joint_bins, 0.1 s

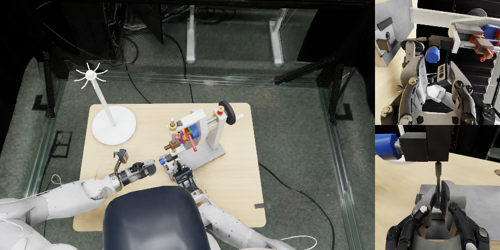R joints -85 -54 31 -96 -59 25 -19, 423 -26 76, 88 47 -1, 47 -88 2, 4. L joints 41 -39 12 -94 -64 -39 -10, 397 63 145, 48 -88 -3, 14 4 99, 35. Camera 17 -44 1255, 44 -3 -90, -1 -100 2

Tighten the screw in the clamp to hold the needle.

128 128 128 128 128 128 128 0 129 127 127 130 124 128 123 71
